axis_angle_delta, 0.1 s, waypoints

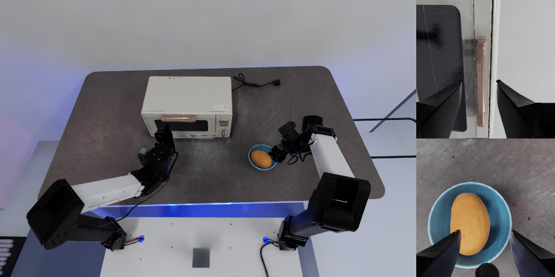R 315 -288 105, 32 44 -84, 64 -75 -15, 51. L 357 122 191, 99 -3 -11, 11 -1 99, 35. Camera -108 -38 865, 54 1 -84, 0 -100 -2

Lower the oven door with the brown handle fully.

right position: -1.6 1.2 0.4; rotation: -0.94 -0.33 -0.10 5.1; gripper: 7.0
left position: 0.0 0.1 0.0; gripper: 3.4
